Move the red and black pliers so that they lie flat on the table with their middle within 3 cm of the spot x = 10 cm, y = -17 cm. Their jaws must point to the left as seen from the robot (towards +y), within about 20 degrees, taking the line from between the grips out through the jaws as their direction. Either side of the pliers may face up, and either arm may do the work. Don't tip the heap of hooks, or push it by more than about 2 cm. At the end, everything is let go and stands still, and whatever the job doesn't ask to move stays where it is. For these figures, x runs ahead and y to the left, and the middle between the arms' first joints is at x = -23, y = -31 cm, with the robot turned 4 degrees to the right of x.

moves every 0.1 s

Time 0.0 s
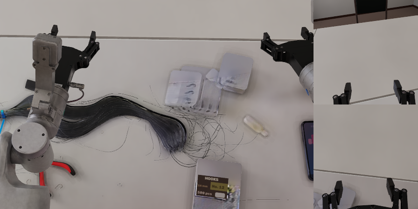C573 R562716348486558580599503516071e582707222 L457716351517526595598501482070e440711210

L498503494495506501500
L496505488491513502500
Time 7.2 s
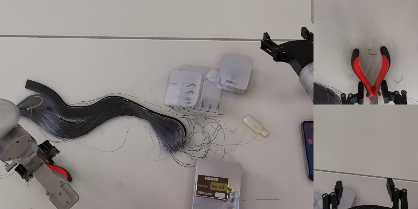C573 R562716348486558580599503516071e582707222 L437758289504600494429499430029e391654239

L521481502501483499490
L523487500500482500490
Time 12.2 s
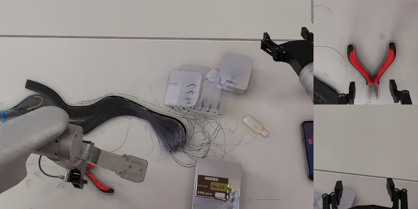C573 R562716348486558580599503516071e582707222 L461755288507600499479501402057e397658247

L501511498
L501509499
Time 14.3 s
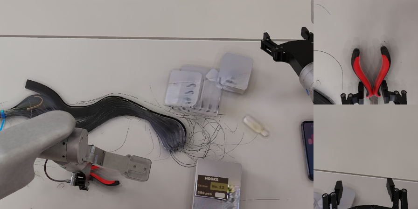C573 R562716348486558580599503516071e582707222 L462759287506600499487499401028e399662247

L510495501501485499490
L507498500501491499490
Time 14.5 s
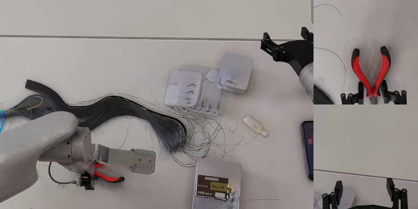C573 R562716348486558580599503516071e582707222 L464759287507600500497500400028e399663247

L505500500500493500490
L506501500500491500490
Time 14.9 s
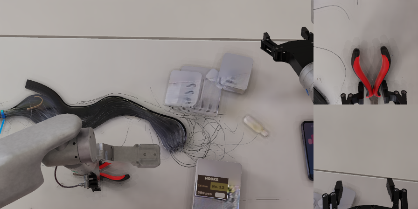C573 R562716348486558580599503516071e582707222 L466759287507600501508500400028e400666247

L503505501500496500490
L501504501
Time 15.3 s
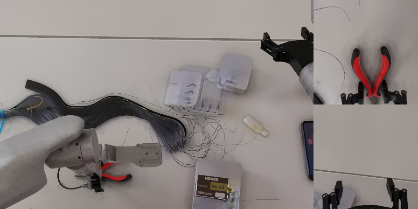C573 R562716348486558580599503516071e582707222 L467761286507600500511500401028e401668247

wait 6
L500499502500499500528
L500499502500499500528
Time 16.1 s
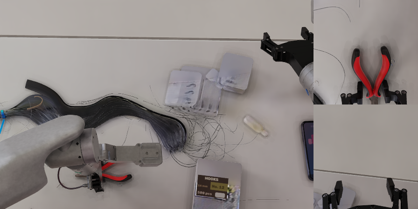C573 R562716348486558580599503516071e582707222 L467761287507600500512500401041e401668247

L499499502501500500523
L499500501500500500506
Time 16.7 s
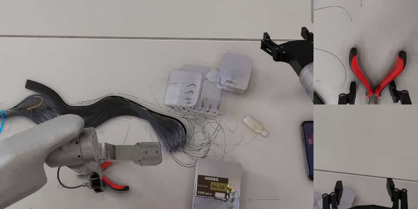C573 R562716348486558580599503516071e582707222 L467761287507600500512500401055e401668247

L499483500
L498472501501500500507
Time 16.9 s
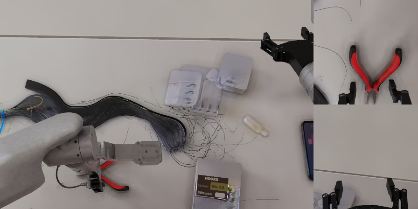C573 R562716348486558580599503516071e582707222 L467758287507600500512499401055e400666247

L498464501501500500507
L498463502501500500513
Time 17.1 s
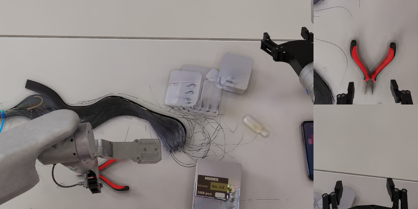C573 R562716348486558580599503516071e582707222 L467749286507600500512499401062e398662247

L498466503501500500510
L499481503501500500506
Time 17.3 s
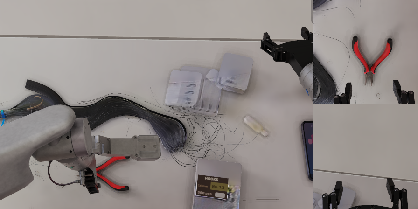C573 R562716348486558580599503516071e582707222 L466743287507600501512500401069e397659247

L500494502
hold
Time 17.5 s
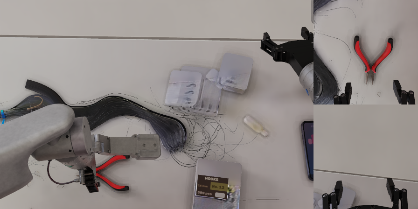C573 R562716348486558580599503516071e582707222 L466743287507600501512500401069e397659247

hold
hold
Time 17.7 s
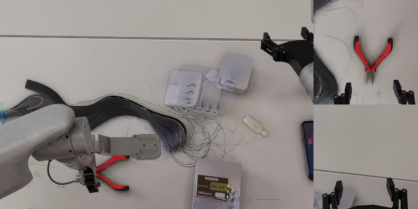C573 R562716348486558580599503516071e582707222 L466743287507600501512500401069e397659247

hold
hold
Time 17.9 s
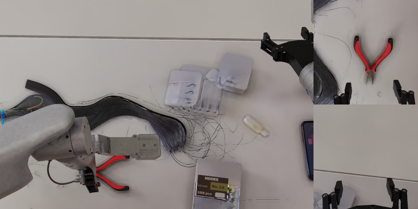C573 R562716348486558580599503516071e582707222 L466743287507600501512500401069e397659247

hold
hold
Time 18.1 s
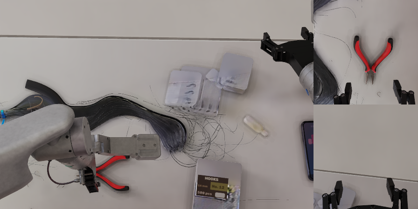C573 R562716348486558580599503516071e582707222 L466743287507600501512500401069e397659247

hold
hold
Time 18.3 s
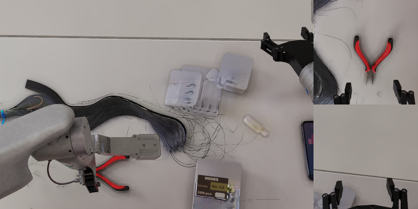C573 R562716348486558580599503516071e582707222 L466743287507600501512500401069e397659247

hold
hold
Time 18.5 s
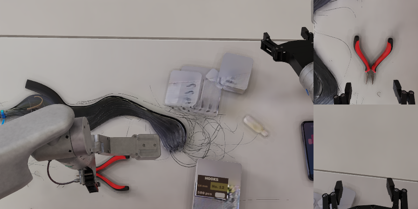C573 R562716348486558580599503516071e582707222 L466743287507600501512500401069e397659247

hold
hold
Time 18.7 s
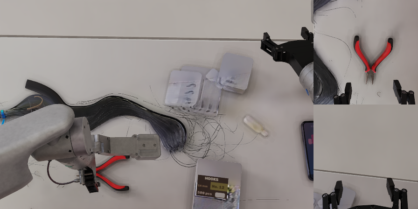C573 R562716348486558580599503516071e582707222 L466743287507600501512500401069e397659247

done
